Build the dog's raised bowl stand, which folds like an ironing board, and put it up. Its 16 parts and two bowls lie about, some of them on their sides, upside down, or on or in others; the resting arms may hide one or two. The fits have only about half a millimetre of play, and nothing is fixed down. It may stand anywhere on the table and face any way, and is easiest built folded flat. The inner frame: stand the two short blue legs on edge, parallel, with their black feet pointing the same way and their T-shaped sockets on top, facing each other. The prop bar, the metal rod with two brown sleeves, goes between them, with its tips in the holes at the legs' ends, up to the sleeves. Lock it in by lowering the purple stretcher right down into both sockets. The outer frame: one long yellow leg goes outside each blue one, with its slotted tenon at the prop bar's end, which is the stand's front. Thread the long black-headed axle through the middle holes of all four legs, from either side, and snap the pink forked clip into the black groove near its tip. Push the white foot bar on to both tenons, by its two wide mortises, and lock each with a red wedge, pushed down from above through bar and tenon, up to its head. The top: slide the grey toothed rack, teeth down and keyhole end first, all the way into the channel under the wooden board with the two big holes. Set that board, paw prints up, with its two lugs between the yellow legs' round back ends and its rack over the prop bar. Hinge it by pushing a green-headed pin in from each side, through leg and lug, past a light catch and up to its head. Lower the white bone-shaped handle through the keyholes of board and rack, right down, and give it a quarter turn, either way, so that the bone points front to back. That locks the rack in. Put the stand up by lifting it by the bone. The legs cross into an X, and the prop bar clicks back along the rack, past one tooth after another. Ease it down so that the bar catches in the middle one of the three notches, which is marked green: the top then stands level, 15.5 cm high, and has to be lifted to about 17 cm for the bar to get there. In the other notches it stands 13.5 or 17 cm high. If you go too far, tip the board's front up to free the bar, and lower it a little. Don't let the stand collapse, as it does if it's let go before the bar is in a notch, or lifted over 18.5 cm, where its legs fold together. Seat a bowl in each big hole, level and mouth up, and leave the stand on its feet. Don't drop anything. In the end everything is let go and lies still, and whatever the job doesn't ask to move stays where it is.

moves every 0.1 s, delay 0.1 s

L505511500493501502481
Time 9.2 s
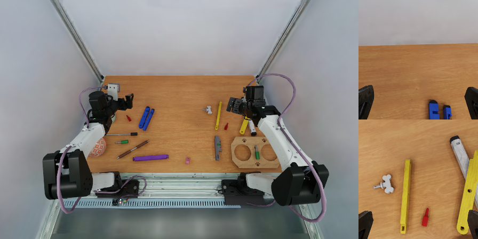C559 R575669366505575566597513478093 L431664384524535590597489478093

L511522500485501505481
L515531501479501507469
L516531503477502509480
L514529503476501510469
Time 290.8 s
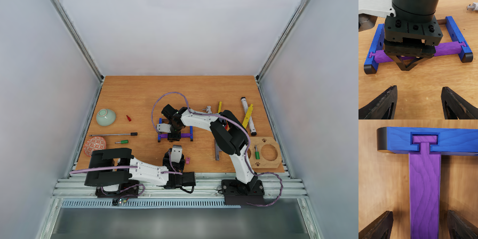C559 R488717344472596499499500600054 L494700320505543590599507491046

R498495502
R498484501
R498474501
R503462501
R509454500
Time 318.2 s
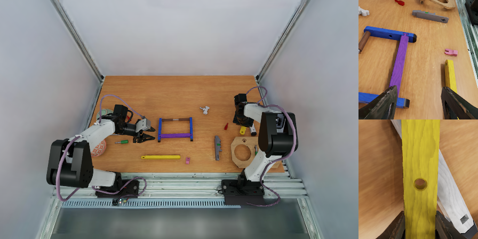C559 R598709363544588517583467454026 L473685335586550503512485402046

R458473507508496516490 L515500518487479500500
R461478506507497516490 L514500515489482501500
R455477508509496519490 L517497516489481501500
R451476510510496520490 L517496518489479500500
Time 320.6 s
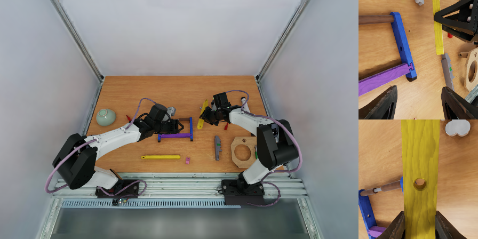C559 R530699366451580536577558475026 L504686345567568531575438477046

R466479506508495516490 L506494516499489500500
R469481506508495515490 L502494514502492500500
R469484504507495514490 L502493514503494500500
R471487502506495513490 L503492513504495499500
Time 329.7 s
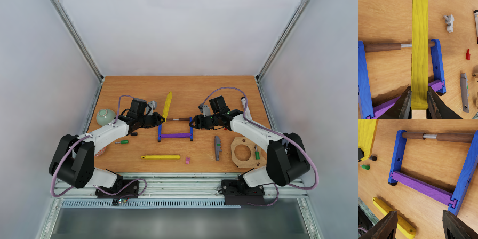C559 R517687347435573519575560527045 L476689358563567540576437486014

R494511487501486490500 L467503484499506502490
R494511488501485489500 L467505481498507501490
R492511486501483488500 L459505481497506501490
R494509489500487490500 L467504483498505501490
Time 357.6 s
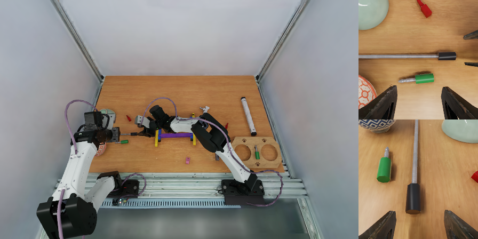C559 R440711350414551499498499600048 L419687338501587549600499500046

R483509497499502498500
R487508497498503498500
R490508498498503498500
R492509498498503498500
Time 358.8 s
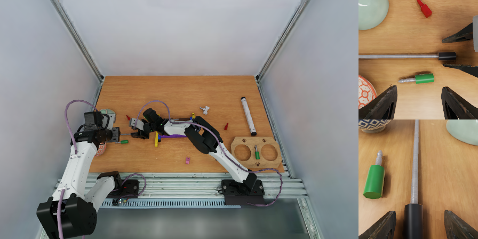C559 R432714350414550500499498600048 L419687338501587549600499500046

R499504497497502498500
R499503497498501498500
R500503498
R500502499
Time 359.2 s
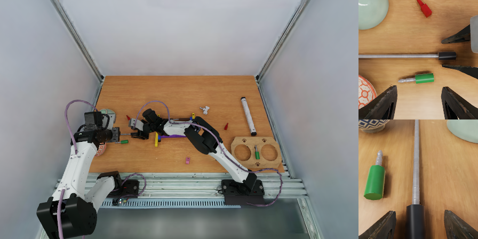C559 R431715349414552500500499600048 L419687338501587549600499500046

hold
hold
hold
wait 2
R500499500500500500460
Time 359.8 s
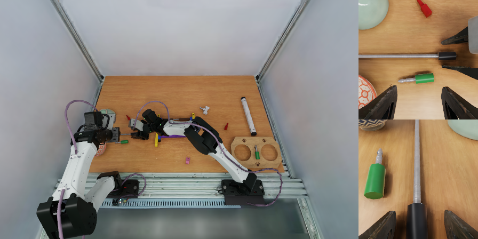C559 R432715349415552500500500600048 L419687338501587549600499500046

R500499500500500500460
R500499500500500500467
R500499501500500500484
R500499500500500500484
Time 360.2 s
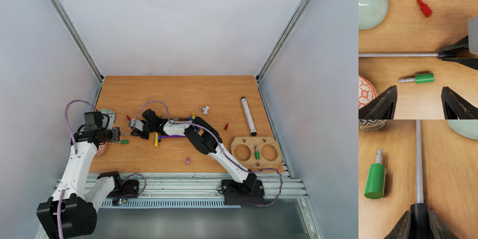C559 R432715349415552500500500600018 L419687338501587549600499500046

R500499500500500500484
R500488500
R500477500
R508464501497502502490
R515452501494504504490
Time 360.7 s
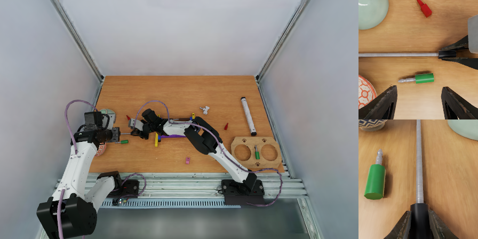C559 R432715349415553500500501600018 L419687338501587549600499500046

R515454501494503504490
R519446500491505509490
R522443502487507513490
R531445501482509515490
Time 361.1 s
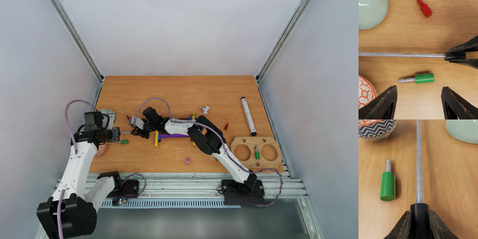C559 R436709347415553499505511599018 L419687338501587549600499500046

R530439504481510518490
R528434504481511521490
R527430503482511522490
R527431501482510523490
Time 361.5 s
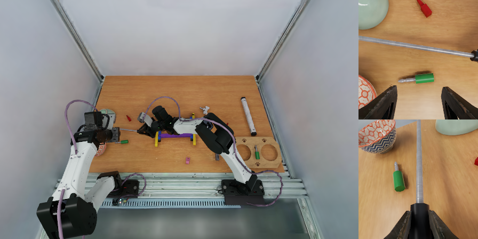C559 R445702347411546500516530594018 L419687338501587549600499500046

R528431500482510523490
R529433501482510522490
R531435500482510522490
R531435500482510522490 L506494505504497494500
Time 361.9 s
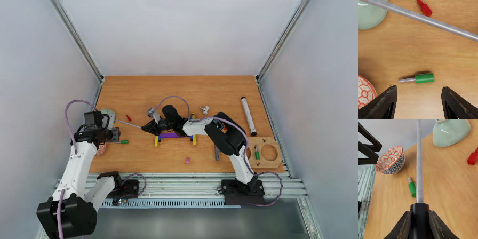C559 R454690347406533504522554581018 L419687338501587549600499500046

R533436499482511521490 L511488510508495487500
R533437499482511521490 L517482514512493480495
R534437499482511521490 L521477518515492477495
R535439501483512521490 L522475521516491475493
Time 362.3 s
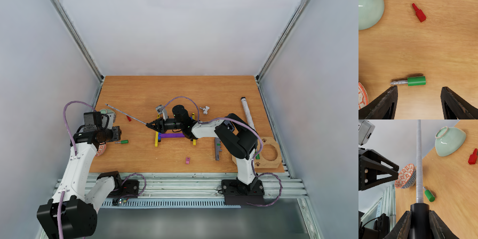C559 R462679345403521509522573564018 L422684339509583555599487505042

R536442502482513520490 L523473522517491474500
R537444502482513519490 L523472523517491473500
R538445502482513519490 L524471523518492473500
R539445502482514519490 L523469524518492473500
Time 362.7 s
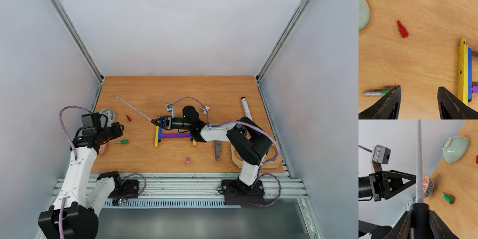C559 R470668345402511517517588545018 L428679343519573566592464513039

R540448502482514518490 L524468524519492473500
R540450502481514518490 L524466524519492473500
R540452502481514518490 L523465524519491474500
R531464503487511514490 L522462524520491474500
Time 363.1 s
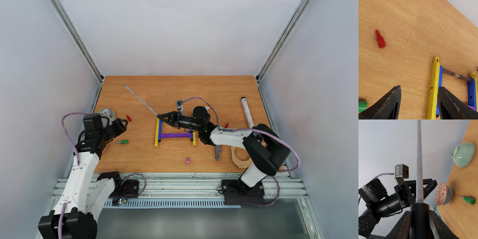C559 R479656344404502527509597524018 L434675348528558577580442515039

R522477503493508509490 L520461525520490474500
R514489504497506505490 L517461525520489474500
R511496503499505503490 L515459525521488474500
R511497502501504503490 L513458525521487474500
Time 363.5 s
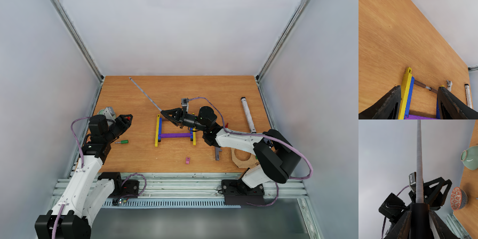C559 R482651345405498531504598517018 L441670352533543584565425512039

R511497501502503502490 L512457524521487474500
R509494501503503502490 L511456524521486473500
R507488501504502503490 L510456524521486473500
R503486500504501503490 L510456523522485473500
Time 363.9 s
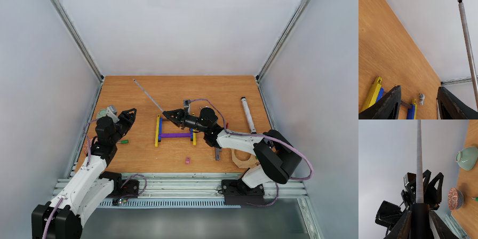C559 R484653345406500534505599515018 L447665357533525591546411507039

R502492499503500502490 L508455521522485472500
L502459515519487479500
R499503500 L499459513519488479500
R499504500 L499460511518488481500
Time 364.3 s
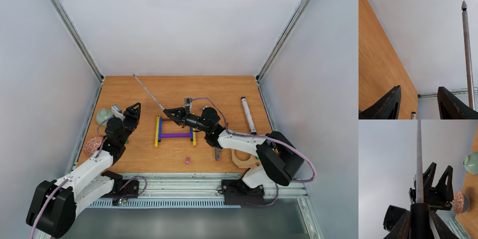C559 R485649345406495535502598518018 L452659362528508596527404501039

R499504500 L502466511516490482500
R499504500 L502473507513493486500
R499504500 L498472506513493487500
R499504500 L498471505512493488500
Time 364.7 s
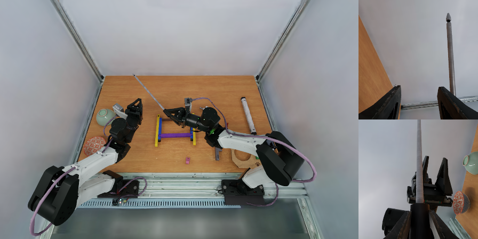C559 R485649345406495535502598518018 L454655366520495598513401493039

R499504500 L501474505511494488500
R499504500 L502476505511495488500
R499503500 L502474506511494488500
R499503500 L502472506511495489500
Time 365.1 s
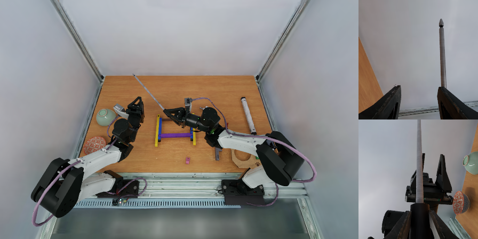C559 R485649345406495535502598518018 L455654367515490598506401489038

R499503500 L501472504510496491500
R499503500 L499471503510497493500
R499503500 L499472503509498494500
R499503500 L500476503508498495500
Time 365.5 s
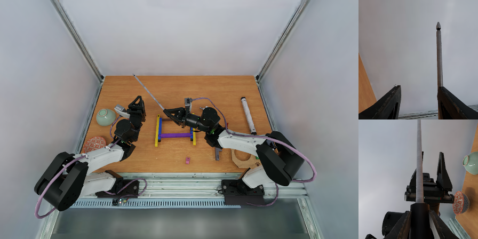C559 R485649345406495535502598518018 L455653367512487598502401487038

R499503500 L501478503507499496500
R500502500 L501479503506499496500
L501482502506500497500
L501488501504500498500
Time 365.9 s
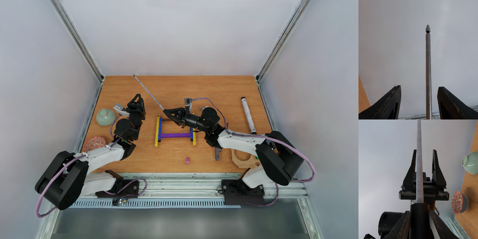C559 R485650345406496535502598518018 L455648368510482598499402482038

L501496500
hold
hold
hold
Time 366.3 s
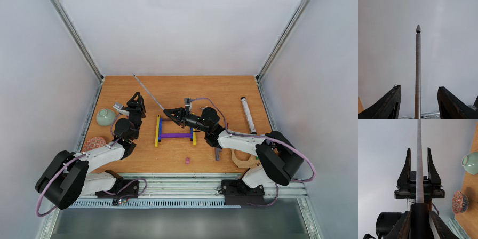C559 R485650345406496535502598518018 L455646368510480597498402480038

hold
L500499512
L500497521499499501500
L501496523
L500498521
L500500517
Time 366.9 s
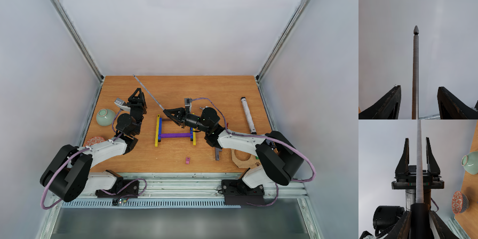C559 R485650345406496535502598518018 L456644374508479597498402479038

L500501517
L501502513
L501503511498502501500
L501505510498502501500
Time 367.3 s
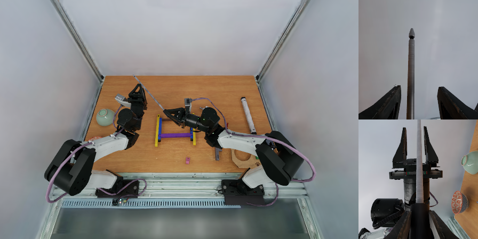C559 R485650345406496535503598518018 L456643378508478597498402478038

L500505511497502501500
L500505512497501501500
L500503511
L500504508
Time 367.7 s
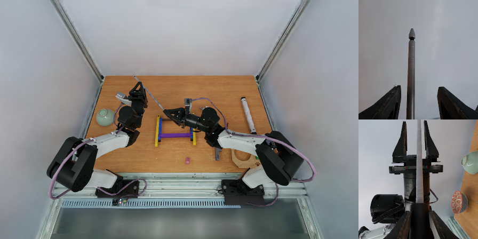C559 R485650345406496535503598518018 L457643380508479597498402479038

L499507505497501502500
L498507503497501502500
L498507503498501502500
L499507503498501501500
L499506502
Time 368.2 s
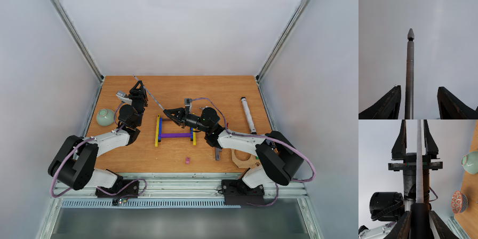C559 R485650345406496535503598518018 L457642382508479597498402479038

L499505502
L499503501
L500503500
hold
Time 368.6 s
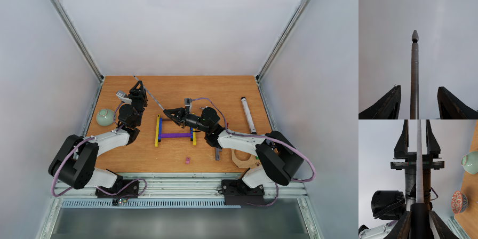C559 R485650345406496535503598518018 L457644382509480598499402480038

hold
hold
L500501499499500500462
L500501499499500500462
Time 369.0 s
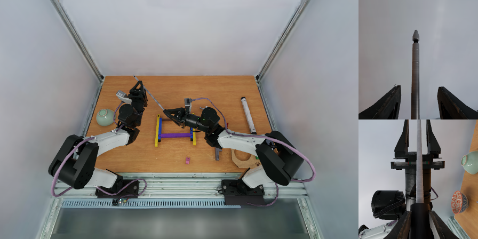C559 R485650345406496535503598518018 L457644382509480598499402480030

L500501499499500500479
L500499499500500500494
L500499499500500500494
L500499499500500500494
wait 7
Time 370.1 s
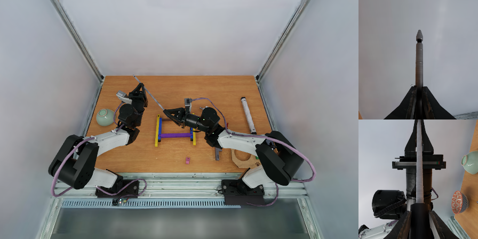C559 R485650345406496535503598518018 L457644382509481598499402481007

L499498499
hold
L500498499
hold
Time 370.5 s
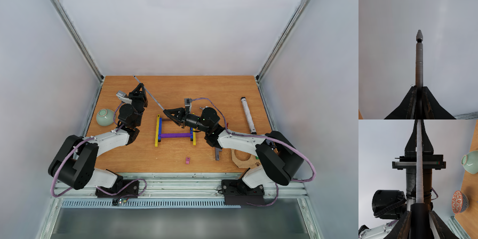C559 R485650345406496535503598518018 L457645382509482598499402482007

hold
L499498500
L499498500
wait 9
R500500500500500500531
R499500500500500500531
R500500500500500500528
hold
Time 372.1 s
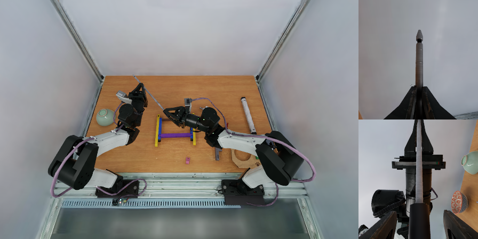C559 R485650345406496535503598519048 L457644382509481598499402481007

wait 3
R509501497
R519501493
R528502490
R531499488
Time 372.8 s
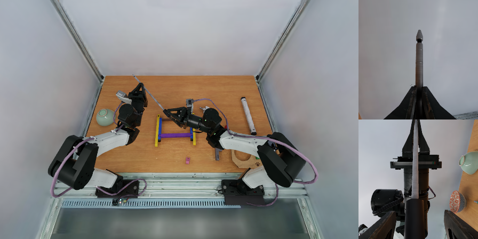C559 R490651344407497536504598518048 L457644382509481598499402481007

R531506489501497499492
R531514491501495497492
R525523495505491491487 L499505499497500508494
R518526497509487487492 L497509497495500516494
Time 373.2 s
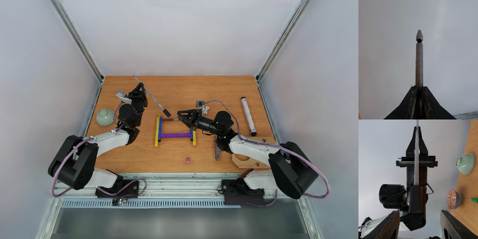C559 R500652343407497537504598519039 L457644382509481598499402481007

R511526497513483484487 L496514496492500523494
R508529496514481482491 L494519496490499528494
R505529498515480481494 L495528496487500530494
R504528501515480481500 L496534497485501532494
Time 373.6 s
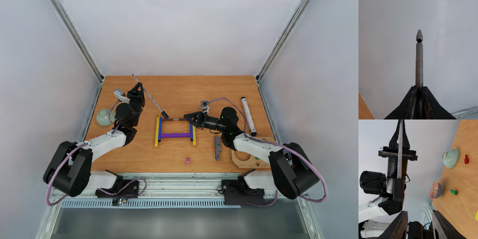C559 R506659344404507527515594531025 L455642381512484598515403482007

R505530502515480481500 L496537497484501532494
R507533502514481480500 L495538496484502533494
R508535501513481480500 L495537496485503533494
R509536499512481480500 L495536496485504532494
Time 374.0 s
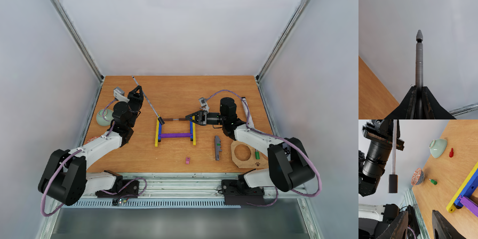C559 R508665346403521515526583549025 L454647379516497599540409490007

R510536498511481481500 L495534495485505532494
R511537497511481481500 L496532495486506531494
R512536497511481481500 L495529495486507531494
R512535497511481481500 L495525495488508530494
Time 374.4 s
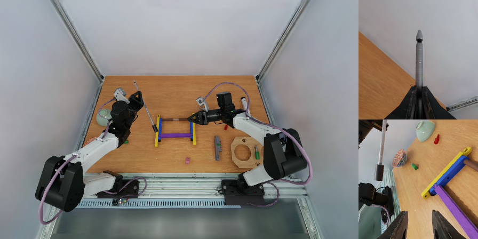C559 R512674349408540504533568566025 L452656377520515597566425498007

R514534498511482481500 L495521496488509530494
R515534499511483480500 L495520495489510529494
R515534499511483480500 L495519495489511528494
R514534500511483480500 L494520494489512528494
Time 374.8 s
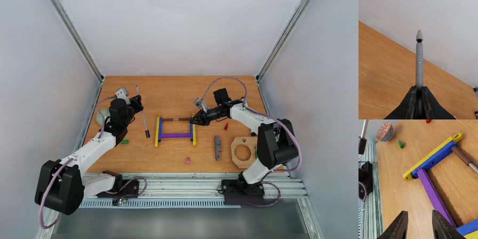C559 R515681350416554498532554578025 L451660376522528593581442498007

R514533501512483480500 L494521493488513527494
R514533502512483480500 L494521492488515527494
R514532503512484480500 L495521492488516526494
R514532504511484480500 L495523491488517525494
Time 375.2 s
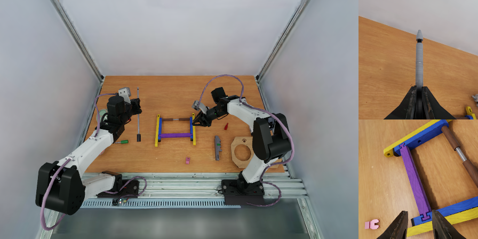C559 R520691352429570496528533590025 L449665374525543587593465491007

R514532504511484480500 L495525491488518525494
R512531504511483479500 L495528491487519524494
R511531503512483479500 L495531491486521523494
R511530504512483479500 L495532491486522522494
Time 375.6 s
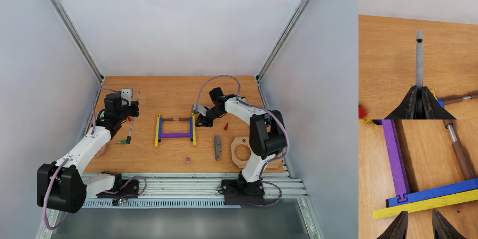C559 R524698355442581498521518596025 L447669372528553580596481479007

R512531505512483480500 L495531489486523520494
R512532507512484480500 L495531488487524519494
R508525505508488485500 L496530487487525517494
R503518502504492490500 L496530487487526516494
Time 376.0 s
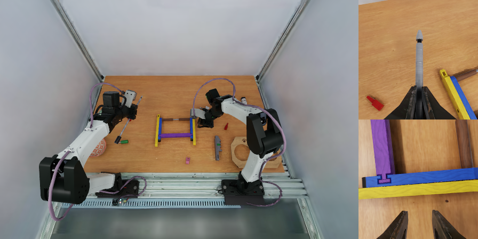C559 R529705357459591503507500600025 L445676370532567567591498459007

R500513498500495494500 L496531486487528514494
R499511496498497497500 L496530485487529513494
R497510495497497498500 L496531483488530511494
R496510494497498498500 L497531481488531509494
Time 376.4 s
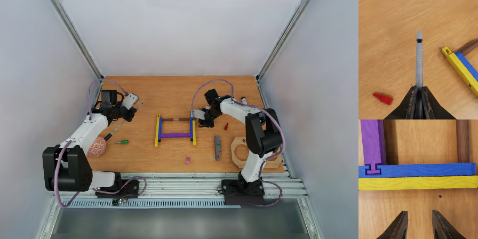C559 R530706358462592505505497600025 L442683369536577553579505439007

R497509494497498498500 L497530480489531506494
R497505496 L497530480489532503494
R499501498 L498529479490532501494
L499529479491533498494
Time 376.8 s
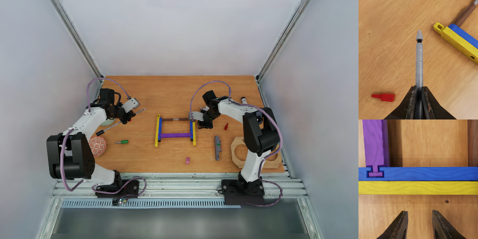C559 R529708357464593502502499600025 L440689367542582540562506422007

L500529477492533495494
L500528476493533493494
L501528475495532490494
L503527473496531488494
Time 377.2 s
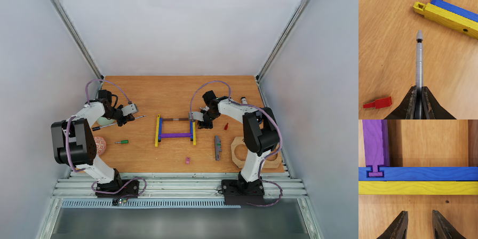C559 R529709357464593502502499600025 L437699364552583521534503406007

L505526473497530484494
L506525474498529482494
L513521477498522484494
L519516479497514487494
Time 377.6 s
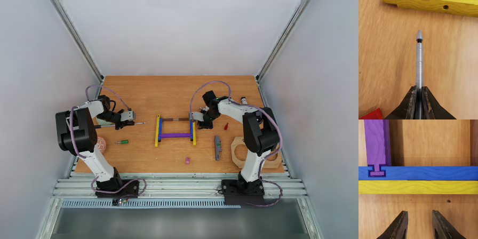C559 R529709356464593501502500600025 L436709361563577508509503400007

L524510481496508490494
L523510482494505491494
L522512481492503492494
L519512482492502493494
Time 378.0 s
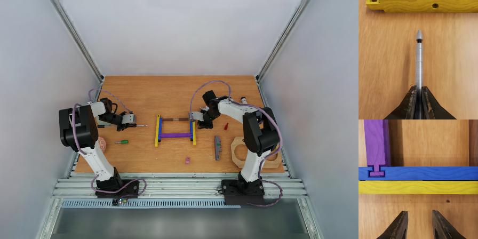C559 R529708356464593502502499600025 L439710360566575507503508400007

L517513481491501493494
L517514480490501493494
L518513481489501493494
L517513481489500493494
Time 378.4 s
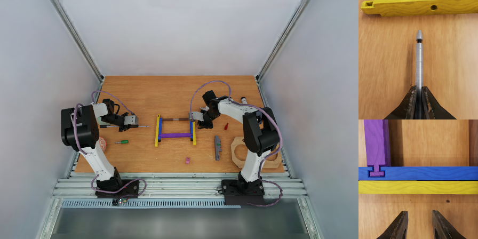C559 R529708356464593502502499600025 L441712360567574508501510401007

L515510481488500494494
L512508480488499494494
L510507480488499494494
L510507480488499494494
